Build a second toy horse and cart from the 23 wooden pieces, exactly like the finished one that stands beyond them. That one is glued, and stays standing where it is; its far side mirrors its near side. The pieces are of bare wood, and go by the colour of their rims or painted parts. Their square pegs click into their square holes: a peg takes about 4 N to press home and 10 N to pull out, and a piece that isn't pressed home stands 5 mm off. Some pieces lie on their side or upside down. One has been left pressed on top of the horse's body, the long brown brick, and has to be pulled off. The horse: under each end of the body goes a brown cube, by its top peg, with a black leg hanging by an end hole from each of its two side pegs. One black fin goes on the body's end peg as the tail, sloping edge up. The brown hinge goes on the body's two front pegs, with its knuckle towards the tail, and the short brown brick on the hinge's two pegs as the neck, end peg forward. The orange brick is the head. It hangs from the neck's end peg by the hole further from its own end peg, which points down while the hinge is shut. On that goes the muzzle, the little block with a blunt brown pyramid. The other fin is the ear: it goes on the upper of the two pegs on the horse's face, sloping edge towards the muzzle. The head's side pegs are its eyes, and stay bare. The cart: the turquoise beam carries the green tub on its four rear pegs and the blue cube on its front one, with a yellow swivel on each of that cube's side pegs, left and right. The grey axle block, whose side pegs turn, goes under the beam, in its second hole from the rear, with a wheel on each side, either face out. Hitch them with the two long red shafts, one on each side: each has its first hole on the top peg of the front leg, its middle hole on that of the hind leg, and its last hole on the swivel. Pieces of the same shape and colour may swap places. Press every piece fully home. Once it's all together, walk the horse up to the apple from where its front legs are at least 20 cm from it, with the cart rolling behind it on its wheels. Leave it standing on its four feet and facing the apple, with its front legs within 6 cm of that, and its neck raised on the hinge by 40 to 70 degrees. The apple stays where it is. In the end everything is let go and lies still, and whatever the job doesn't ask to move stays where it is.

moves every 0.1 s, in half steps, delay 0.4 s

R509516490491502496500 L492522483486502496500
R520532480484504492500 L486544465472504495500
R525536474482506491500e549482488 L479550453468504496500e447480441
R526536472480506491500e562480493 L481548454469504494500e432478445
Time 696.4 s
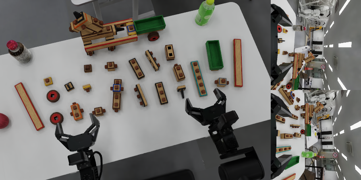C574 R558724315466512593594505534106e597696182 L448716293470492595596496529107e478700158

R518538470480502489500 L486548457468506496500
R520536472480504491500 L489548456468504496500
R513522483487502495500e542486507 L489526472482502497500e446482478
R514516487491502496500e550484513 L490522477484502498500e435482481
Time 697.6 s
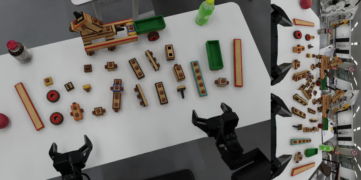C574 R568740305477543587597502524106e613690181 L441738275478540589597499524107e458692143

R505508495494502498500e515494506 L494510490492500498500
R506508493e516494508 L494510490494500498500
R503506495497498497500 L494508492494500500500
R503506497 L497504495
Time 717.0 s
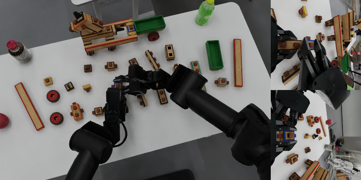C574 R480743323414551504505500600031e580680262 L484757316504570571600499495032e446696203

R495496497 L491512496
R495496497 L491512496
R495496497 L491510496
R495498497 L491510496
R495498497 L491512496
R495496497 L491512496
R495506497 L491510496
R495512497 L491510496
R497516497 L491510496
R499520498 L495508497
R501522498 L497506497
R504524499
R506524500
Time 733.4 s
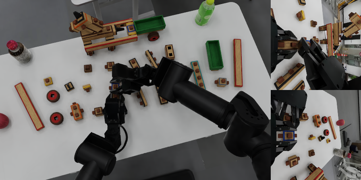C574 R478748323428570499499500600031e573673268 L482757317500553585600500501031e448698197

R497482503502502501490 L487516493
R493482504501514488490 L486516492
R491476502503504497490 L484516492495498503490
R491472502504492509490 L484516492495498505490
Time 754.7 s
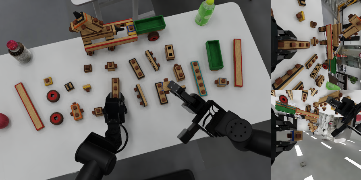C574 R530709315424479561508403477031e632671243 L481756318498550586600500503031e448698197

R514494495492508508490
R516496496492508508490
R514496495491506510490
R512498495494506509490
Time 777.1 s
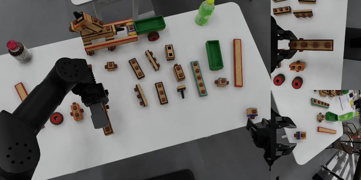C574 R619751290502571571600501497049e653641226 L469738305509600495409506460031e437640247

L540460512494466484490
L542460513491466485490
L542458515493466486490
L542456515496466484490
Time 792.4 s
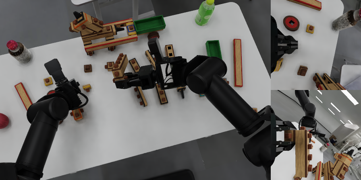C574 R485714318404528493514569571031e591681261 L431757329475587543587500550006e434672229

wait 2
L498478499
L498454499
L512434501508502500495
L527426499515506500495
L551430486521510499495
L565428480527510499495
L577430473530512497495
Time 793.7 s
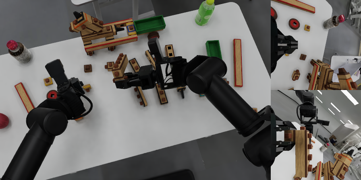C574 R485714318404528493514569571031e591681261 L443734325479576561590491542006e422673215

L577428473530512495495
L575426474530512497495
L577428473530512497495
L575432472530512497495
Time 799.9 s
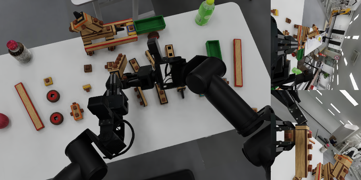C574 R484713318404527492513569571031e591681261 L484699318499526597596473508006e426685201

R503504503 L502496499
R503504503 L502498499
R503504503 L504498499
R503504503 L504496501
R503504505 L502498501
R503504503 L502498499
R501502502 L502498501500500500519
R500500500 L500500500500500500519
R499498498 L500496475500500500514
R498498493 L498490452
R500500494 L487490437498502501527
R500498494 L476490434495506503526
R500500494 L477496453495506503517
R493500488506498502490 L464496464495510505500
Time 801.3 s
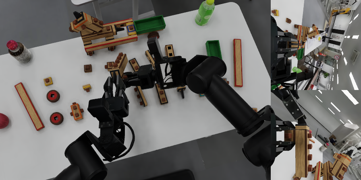C574 R484714318404528493515568572031e591680261 L485697314499525597596473508023e424683198

R488502484514498502490 L448498460490516506500
R484504481518498501490 L433494456490518508500
R491504485511500499490 L456496472494510507500
R488504484513500499490 L455496474494510507500
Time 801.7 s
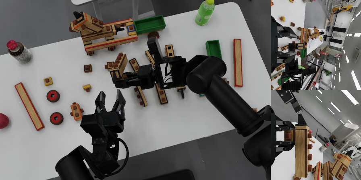C574 R484713318404528493515568572031e591681261 L482696304504528596596474503048e416677191

R484504483521500499490 L449498464490518506500
R478504474523498500490 L430494461491518510500
R487504480515498500490 L453496475494510507500
R485504479516500500490 L453498475492510506500
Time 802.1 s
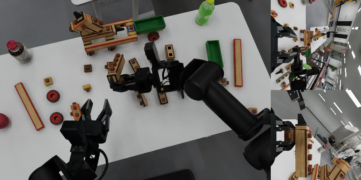C574 R482714316404529497515558580031e592683258 L473695295516535592597477492049e405661182

R480504480527502499490 L447498464490516506500
R478504474523498500490 L440496468493514511500
R475506471527498501490 L455502482494512509500
R471506470535500499490 L461508492492512506500
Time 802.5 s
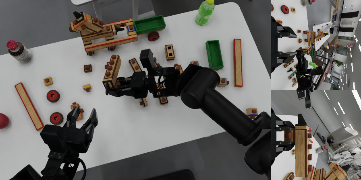C574 R478714313404529502516545588031e593685255 L463694288526541587596479481049e399644174

R465506458535500499490 L473508508497504505500
R465504460535500499490 L487506519
R465504460535498499490 L498504514
R464504462537498499490 L494498507
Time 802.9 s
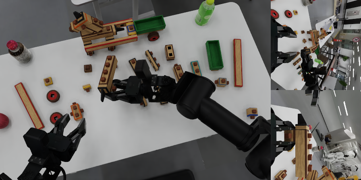C574 R474715310405529508516527595031e593687253 L456695283533547582594482473049e398633170

R464504462537500499490 L493498504
R465504460535500501490 L495498505
R465504460535498501490 L495498505
R469506467532498498490 L495498505
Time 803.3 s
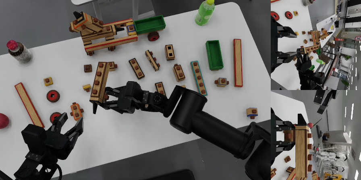C574 R467716303405527518518496598031e593690249 L454696284533548581594483472049e398633171

R479506476521498499490 L495498503
R482502481516500500490
R483502485517500498490
R482500481516498500490e492496508
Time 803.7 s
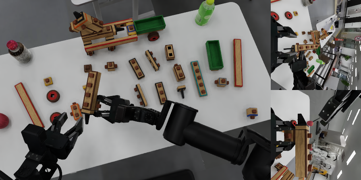C574 R461716298406522525518473594031e591691247 L454696285533548581595483472049e398633171

R485500486514500502490
R488502489513500499490
R487500488513500499490
R487498488513498499490
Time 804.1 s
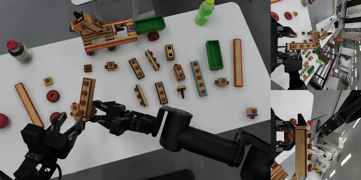C574 R458717294406518528518459589031e589692247 L454696285532548582595484472049e398633171

R488500489508498500490
R495500495
R497498497
hold
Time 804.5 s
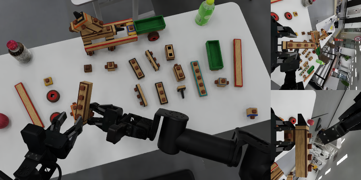C574 R456717292406517530518452586031e588692247 L454696285532548582595484472049e398633171

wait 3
L509514523
L515524539500502500500
L520520542
L516514535
L513510528
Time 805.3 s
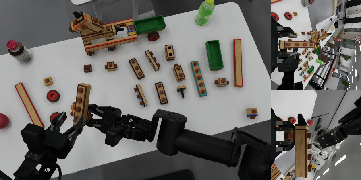C574 R455717291406516530518449584031e587692247 L454697286532549581595484473049e398636172

L510510523
L508508519
L507506514
L507506512
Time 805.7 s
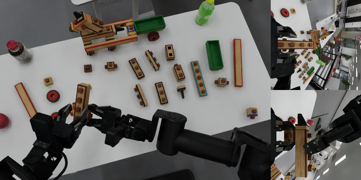C574 R455717291406516529518449584031e587692247 L457701293533548581595484472049e399645176

L507508512
L507508512
L508508510
L507506506501502498460
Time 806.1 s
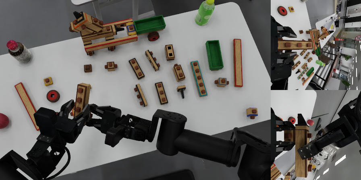C574 R455717291406516529518449584031e587692247 L458702297533548581595484472049e400650179

L504504501498502499460
L502502499498500499463
L500500500500500500470
L500502500500500500469
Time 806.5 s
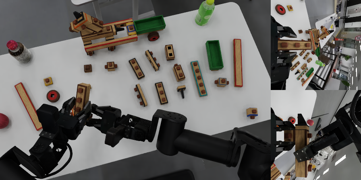C574 R455717291406516529518449584031e587692247 L459703299533548581594484471043e401652181

L500502500500500500469
hold
hold
hold
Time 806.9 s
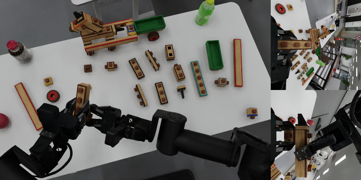C574 R455717291406516530518449584031e587692247 L459704299533548581594484471031e401652181

hold
R500500500500500500519
R500500500500500500519
R523496491500500500517
R545494485500500500505 L504498499
R566500486499502498500 L504498499
R574500486497504497500 L504498499
R554502491
R546516506487514495500
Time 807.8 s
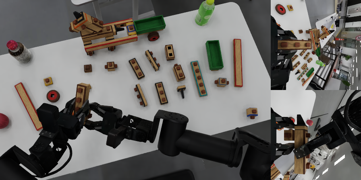C574 R458715290405515529518449584049e591691247 L458704299533548581594484471032e401652181

R548526521478524490500
R551530526474526489500
R547530527474526489500
R547530527476526490500
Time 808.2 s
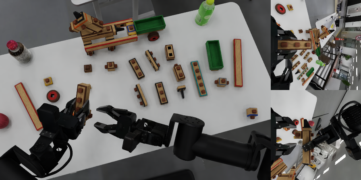C574 R469715288407517532520451585049e601691244 L459704299533548581594484471032e401652181

R545528526476526490500
R546530529476526490500
R542528528476526490500
R542528528476526490500
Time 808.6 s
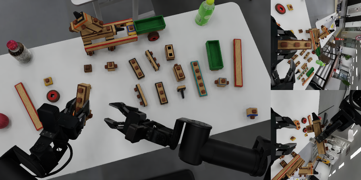C574 R479721294417532545534466588049e605692240 L459704299533548581594484471032e401653181

R542526528476526490500
R544528528476528490500
R542526528475528492500e470518482
R543526526473526491500
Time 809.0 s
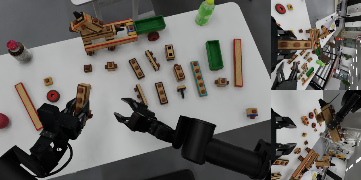C574 R487726299428545552547477585049e605693238 L459704299533548581594484471032e401653181

R543528526473526491500
R544528530476528490500
R544530528476528490500
R542530528473526491500
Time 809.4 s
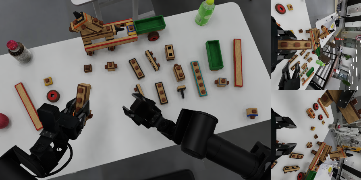C574 R496732305442560555561488578049e600695235 L459704299533548581594484471032e401653181

R544530528473526491500
R544526530476528490500
R540526527476528490500e461490529
R539526527473526491500e468486537
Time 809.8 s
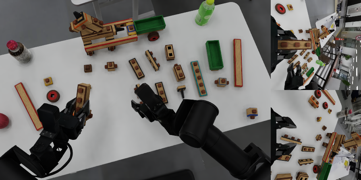C574 R506739311459575552576496565049e590697235 L459704299533548581594484471032e401653181

R549526533474526489500
R524514521485516496500
R515512514486514496500
R526518513485516494500e491486529
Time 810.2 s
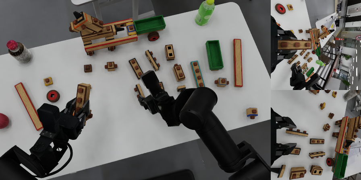C574 R516744316476587544587500549049e581697238 L459704299533548581594484471032e401653181

R523516514485516496500e498482532
R524512512491508496500
R514508510493506496500
R513510507491508496500
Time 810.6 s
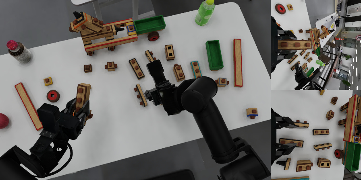C574 R520747320483592536593502537049e576694242 L459704299533548581594484471032e401653181

R513510507490508497500e509486523
R511508505492508498500e519486523
R522510510495506495500
R515510506493506496500
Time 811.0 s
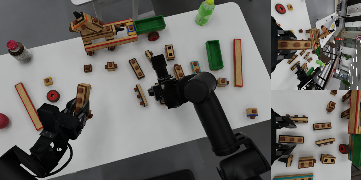C574 R524749322489594531595501531049e576692247 L459704299533548581594484471032e401653181

R513508507493506496500
R505504503e509490515
Re512494509
R508504500
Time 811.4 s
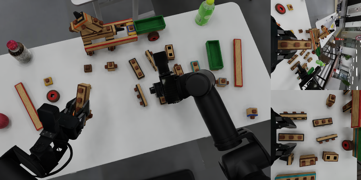C574 R526751324492596527596501527049e577690250 L459704299533548581594484471032e401653181

R504504499
R502502499
R502502499
hold
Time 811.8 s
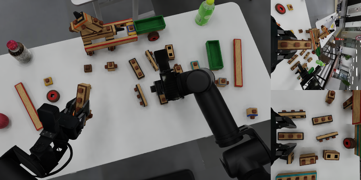C574 R527751324493596525597501525049e577688252 L459704299533548581594484471031e401653181

hold
R501518502
R500530506
R500530506
R498522506e518488517
R498518506e520486518
R509518506
R501514504
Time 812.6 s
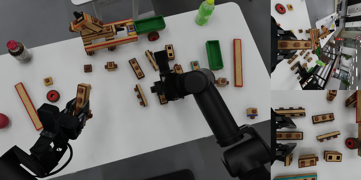C574 R527755325493597525597501525049e578688253 L459704299533548581594484471031e401653181

R499514504
R499514504
R499510504e509490513
R499504502500500500460e512492511
